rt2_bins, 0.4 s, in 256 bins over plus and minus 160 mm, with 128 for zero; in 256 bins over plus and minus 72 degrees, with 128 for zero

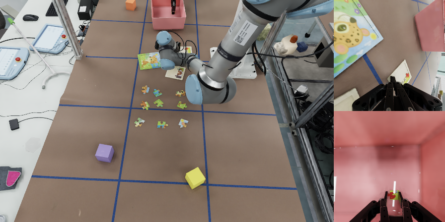R 384 -536 15, 0 0 -100, 6 -100 0, 37. L 346 -34 19, -28 -51 -81, -38 -72 58, 5. Camera 397 1098 1017, 0 -57 -82, -100 -3 2

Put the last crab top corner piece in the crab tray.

0 128 128 154 128 128 128 186 128 125 130 127 128 128 250
